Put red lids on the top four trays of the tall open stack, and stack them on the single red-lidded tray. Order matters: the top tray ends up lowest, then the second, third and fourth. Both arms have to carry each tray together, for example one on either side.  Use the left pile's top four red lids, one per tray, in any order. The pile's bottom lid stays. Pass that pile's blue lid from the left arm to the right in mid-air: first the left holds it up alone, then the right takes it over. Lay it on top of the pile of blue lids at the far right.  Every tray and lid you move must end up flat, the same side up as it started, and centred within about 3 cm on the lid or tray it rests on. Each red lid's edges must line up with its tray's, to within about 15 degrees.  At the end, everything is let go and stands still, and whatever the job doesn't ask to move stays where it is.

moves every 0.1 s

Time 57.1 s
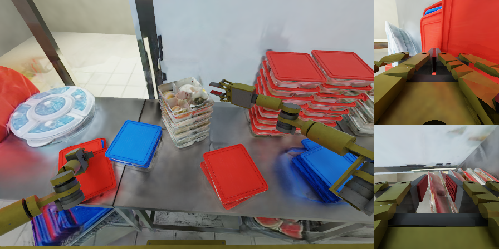C550 R528633425424521561516598487035e625604302 L372690369467566567529575440000e350626252 E500549

L499489501504502501500
L500483498506505503500
L502478494509508504500
L505485482509509504527
L507494470507509503527
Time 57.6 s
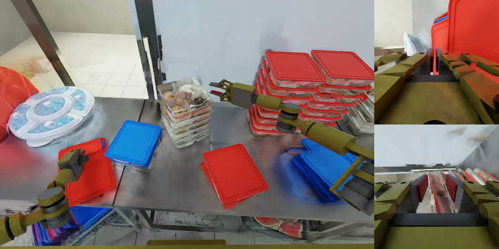C550 R528633425424521561516598487035e625604302 L373682364473554579518584449013e343622242 E500549

L511498455509511503523
L515500444511514504506
L517499439512516504500
L517501437512516503500
L518501436512516502500
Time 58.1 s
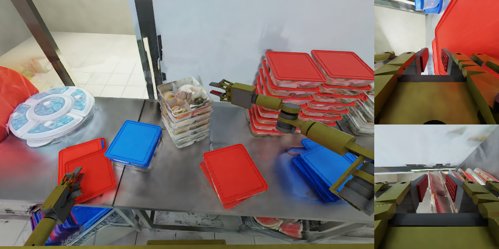C550 R528633425424521561516598487035e625604302 L383679335495532595504595469026e333611220 E500549

L518500436513516501500
L517500440512515501500
L516500446511514500500
L513506457510511499500
L510514468509508499500
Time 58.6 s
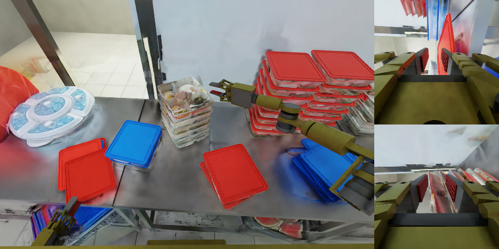C550 R528633425424521561516598487035e625604302 L391680306519510598499600490026e333610214 E500549

L507523480507505499500
L504530489506503499500
L500524500505501499500
L497518508
L495510510
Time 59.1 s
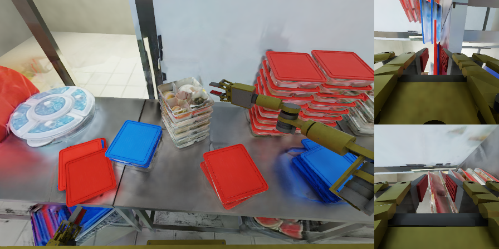C550 R528633425424521561516598487035e625604302 L392692304523501597500600499026e344621215 E500549

L496502511
L498499506
hold
hold
hold
L497500504
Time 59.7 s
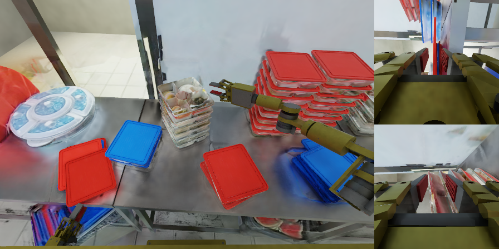C550 R528633425424521561516598487035e625604302 L391693306523501597500600499026e344622216 E500549

L495500509
L494500514501501500500
L493500517
L495501512
L497502506
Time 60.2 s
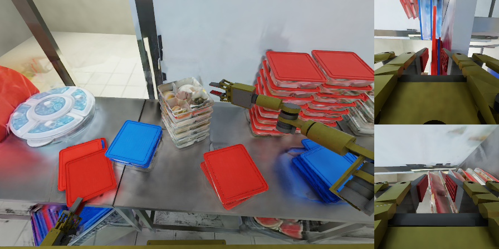C550 R528633425424521561516598487035e625604302 L388693312524500597500600500026e344622220 E500549

L499501503500500500474
L500500501500500500474
L500500500500500500485
L500500500500500500494
L500500500500500500494
L500500500500500500494
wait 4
L496495498
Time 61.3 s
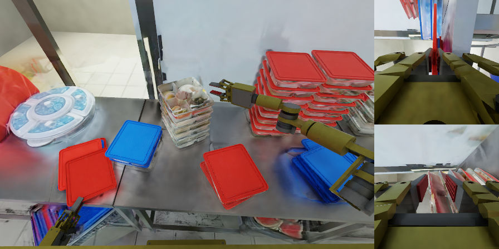C550 R528633425424521561516598487035e625604302 L387693313524500597500600500007e343621220 E500549

L493489496
L490477494
L487465494
L488464492499499500494
L491466491499498500494
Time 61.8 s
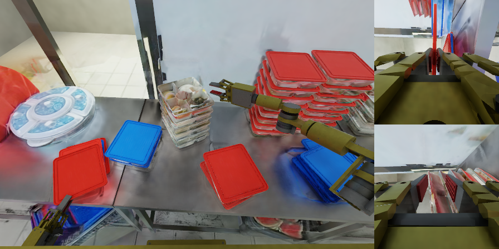C550 R528633425424521561516598487035e625604302 L382678310522500597500600500007e333611217 E500549

L499466487500494500494
L506467485499490500494
L515472492499490499494
L522476500500492499494
L533480511500493499494
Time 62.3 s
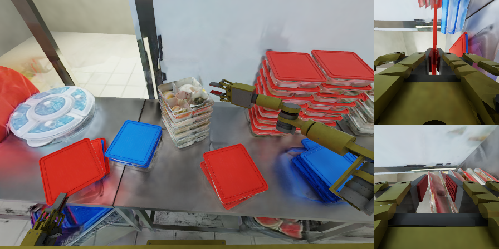C550 R528633425424521561516598487035e625604302 L390663307507501600499600499007e334608209 E500549

L542483520500494499494
L549481524501495499494
L552479526502495499494
L554478524502497498494
L555476521
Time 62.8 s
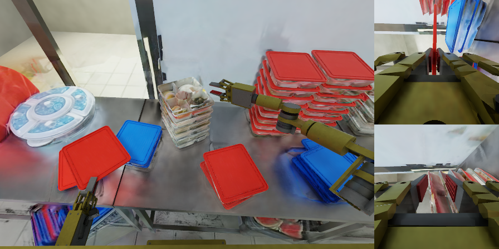C550 R528633425424521561516598487035e625604302 L414655318500500600499600500007e351623204 E500549

L555475517502502499494
L556474514503505499494
L556472510503507499494
L557471506503509499494e529511497
L556470504503510499494e527508496
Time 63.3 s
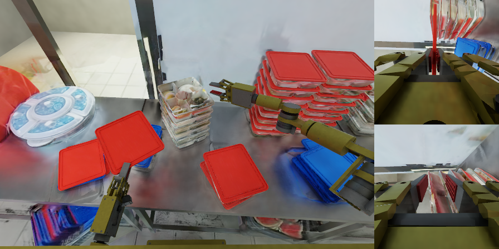C550 R528633425424521561516598487035e625604302 L449639325514495599501600505007e371634205 E500549

L555471503503510499494
L557471506503511499494
L556472509503510499494
L552476519501508499494e543508502
L549479528500506500494e552507501
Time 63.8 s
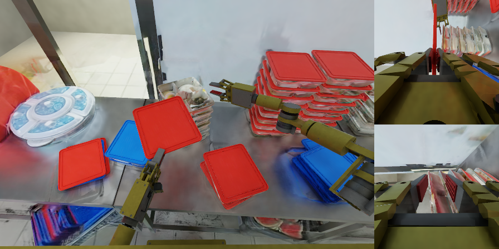C550 R528633425424521561516598487035e625604302 L480625332532491594503600509007e388639210 E500549

L541484540499502500494
L536490548498500500494
L529494555497497500494
L525497558496496501494
L520499553496496500494
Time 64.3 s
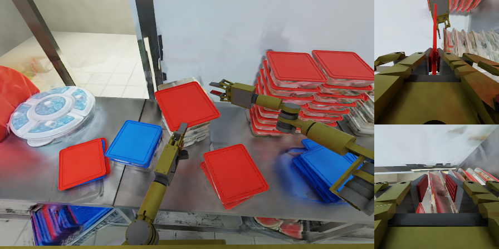C550 R528633425424521561516598487035e625604302 L497623358530497595501600503007e417640222 E500549

L517498547497496500494e527496546
L513501535498497501494e509499546
L511504525
L506510514500500500494
L502517506
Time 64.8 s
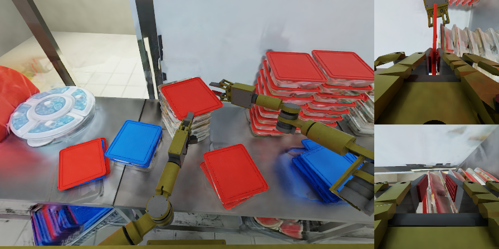C550 R528633425424521561516598487035e625604302 L503627373526500596501600500007e423639239 E500549

L500513502e485502521
L500509501e485502520
L502502500
hold
hold
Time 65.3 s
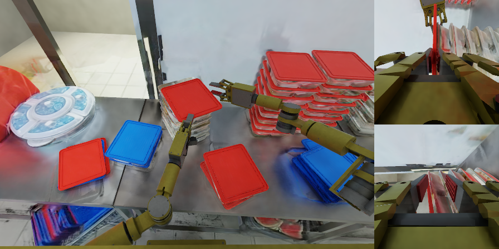C550 R528633425424521561516598487035e625604302 L503629374526499597500600501007e419640244 E500549

hold
L500501500500499500520
L500502500500499500520
L502501500499500500518
L503500500500500500505e496499508
L512499498e501497513
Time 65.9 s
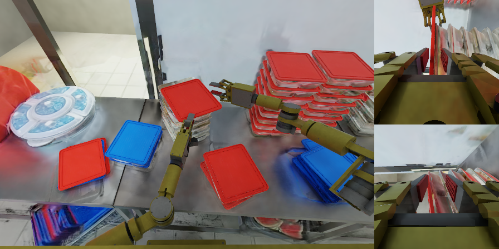C550 R528633425424521561516598487035e625604302 L504631373525500597501600500025e420639246 E500549

L522498497
L526498496
L529499496
L523499497
L515498498
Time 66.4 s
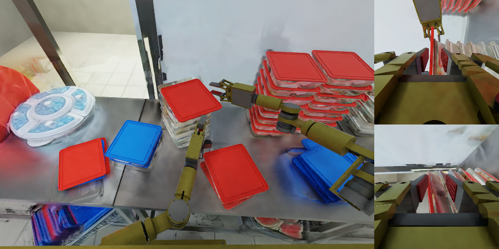C550 R528633425424521561516598487035e625604302 L516631371525500597500600500025e427636249 E500549

L508499499500501500475
L503499500500501500475
L498499504498500501486
L497498508497500501500
L494498513496500501500
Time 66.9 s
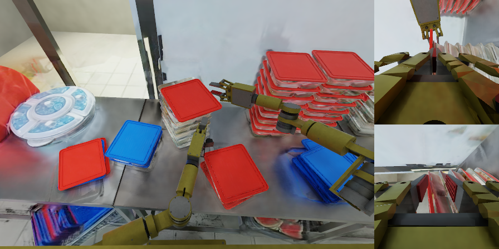C550 R528633425424521561516598487035e625604302 L517632373526504596499600496000e428636252 E500549

L492498517494500502500
L492497517494499501500
L492497517495500501500
L495497512496500501500
L496499507
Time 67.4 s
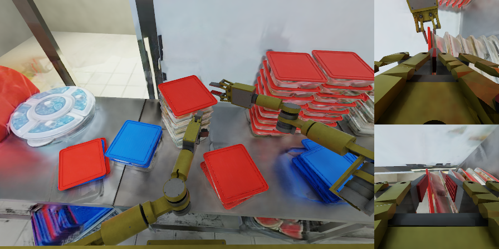C550 R528633425424521561516598487035e625604302 L513631381525514596497599486000e428635257 E500549

L499498501500500500536
L500499497500500500536
L499499486499501500530e493503497
L498500477499501501511e491506490
L487501478499502501500
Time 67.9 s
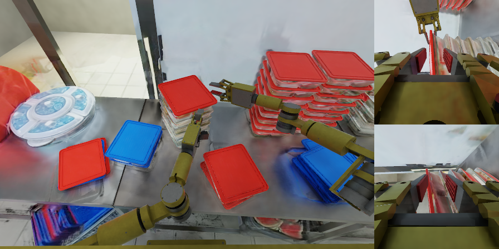C550 R528633425424521561516598487035e625604302 L512629376527515595496599486035e424636255 E500549

L476502481497503501500
L460502483495504501500
L448503484494506501500
L445501493496505501500
L447503500496505502500e453504492
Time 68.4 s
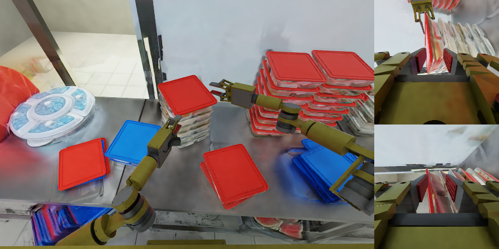C550 R528633425424521561516598487035e625604302 L488631369535523591492597478035e402642248 E500549

L453501515498505501500e459500502
L459500527500503499500
L464500540501502500500
L470499549502502500500
L476497546503501500500
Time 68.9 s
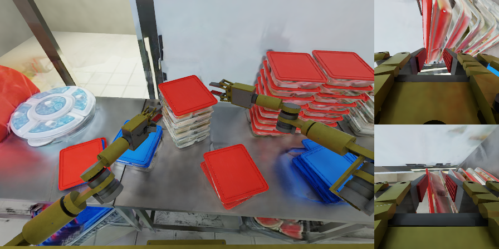C550 R528633425424521561516598487035e625604302 L469632386540523589492597479035e384638257 E500549

L482499539503501500500
R495500499 L495501530
R490500498 L506499523
R489499497 L511498514
R489499496 L511498507
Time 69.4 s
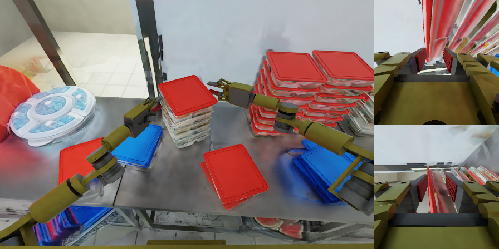C550 R525632425424521562516598487035e624604302 L469632399541522589491598480035e384635266 E500549

R494500498 L506499503
R498500499
hold
hold
R497500498 L504499501
R493499497 L507499503
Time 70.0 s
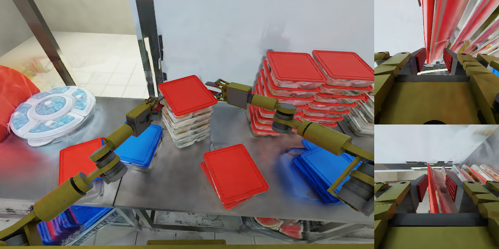C550 R522632424424520562516598487035e623604302 L471632400541521589491598480035e386635267 E500549

R492500496499500500495 L508499504500500500495
R491500496499500500495 L509499504500500500495
R493499497500500500494 L507499503500500500494
R497499498500500500494 L504499502501500500494
R499500499500500500494 L501499501501500500495
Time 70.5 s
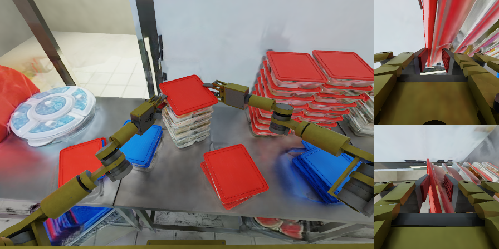C550 R520632423425521562517598487027e623605302 L474632402541521589491598481029e389635268 E500549

R499500499500500500494 L500500500500500499494
R499500499500500500495 L501499500500500499507
R499500500500500500495
R499500500500499500507
hold
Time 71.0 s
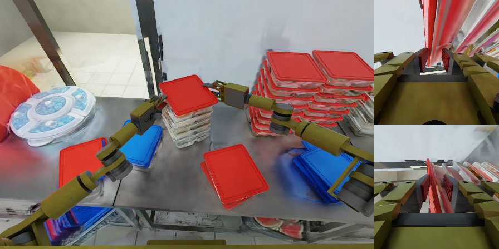C550 R520632423424521562517598487027e623605302 L474632402541521589491598482029e390635268 E500549

hold
hold
hold
R499495499 L500495500
R499490499 L500490500
R501483497 L502483498
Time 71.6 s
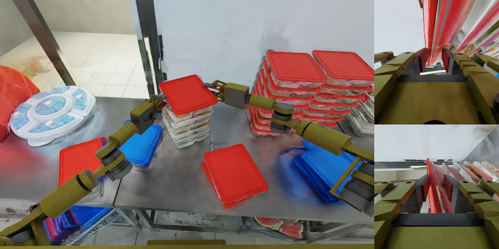C550 R520630423424522562517598486027e625603302 L473630402540521589491598481029e389635269 E500549

R503477496 L503477496
R507482490 L507481490500502500500
R510488484 L512486485500503500500e496497504
R518496475 L517493477500504500500
R523501467 L522499469500505500500
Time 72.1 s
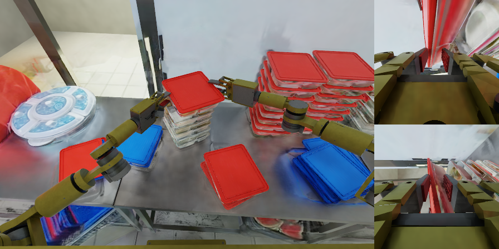C550 R526622414424521562517598488026e638600297 L480623394544521587490598481028e388634270 E500549

R529504461 L526502462500506500500
R531505456499499500500 L529502458500506500500
R533506455 L529503458500506500500e512511475
R533505455 L530503457500507499500e513511473
R532505455 L530503457499507499500
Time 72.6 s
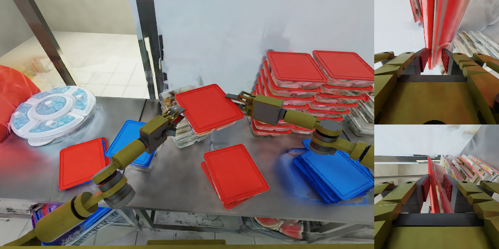C550 R542623390423521561517598488026e658601277 L495625371555521581488598482027e392639259 E500549

R532505455499499500500 L530503457499506500500
R532507454 L530503457500506500507e516508472
R532507455499499500507 L530504457500507499500e517508468
R532514456 L528510459499507499500
R531519457499501499500 L527515461499507500500
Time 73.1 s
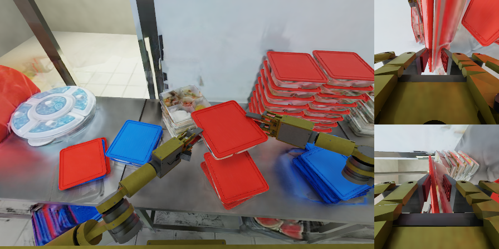C550 R559627367422521559517598488024e669602251 L511628349565521573486598484026e397642245 E500549

R528528460 L524524466500507500500e506503468
R524533463499502500507 L521531469500507500507e505503465
R520539470499503501500 L516539476499505500500
R517542474499503501500 L514542480499505500500
R514541479499503500500 L510543485499505501500
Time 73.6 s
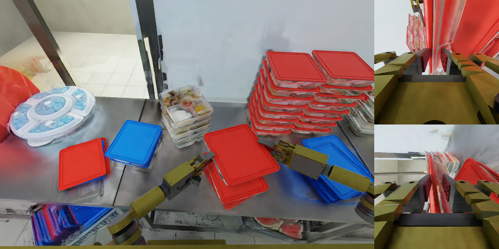C550 R570644351424521562517598487022e665610227 L521643335573520566485598486024e398643232 E500549

R511539484 L508541489499504501507
R506533490499502501507 L504534494
R503527496 L501528497
R501519499 L500521499
R500513501 L500514500
